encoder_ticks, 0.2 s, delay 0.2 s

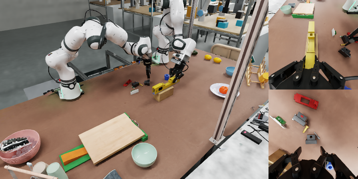R joints 24 46 51 -104 -53 132 -122, 244 100 87, 9 9 -99, -69 72 1, 77. L joints -27 17 -7 -129 -66 152 114, 463 154 117, 1 -57 -82, -100 -1 -1, 33. Camera 1270 -850 857, -67 51 -55, 61 79 -1
2321,2567,2633,868,1447,3549,664,77,1743,2244,1966,576,1296,3775,3347,33

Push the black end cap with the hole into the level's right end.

2327,2587,2631,885,1428,3540,669,77,1743,2244,1965,576,1296,3775,3347,0
